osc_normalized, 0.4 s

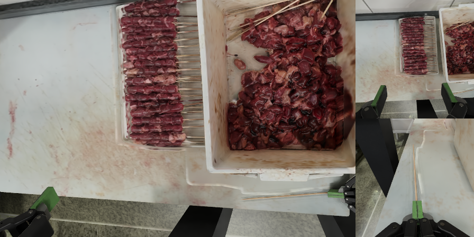R 202 -157 19, -13 89 -45, 99 14 -1, 2. L 344 322 533, 45 -1 -89, 0 -100 1, 91. Camera 462 9 859, -7 28 -96, -3 -96 -28

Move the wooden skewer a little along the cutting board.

[0.008, -0.003, -0.034, 0.001, -0.003, 0.002, 1.00, 0.000, 0.000, 0.000, 0.000, 0.000, 0.000, -1.00]
